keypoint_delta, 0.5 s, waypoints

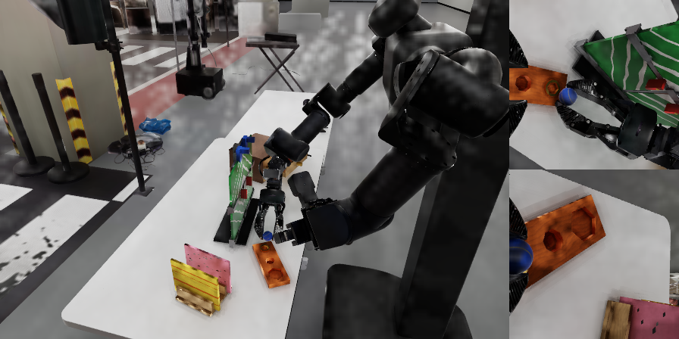R 41 742 858, -14 67 -73, -98 1 20, 30. L 81 619 719, -31 70 64, 90 0 43, 29. Camera 797, 0 50 87, 100 0 0

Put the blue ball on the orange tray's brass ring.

R497500502468501508526499496 L500500500504500502496500498
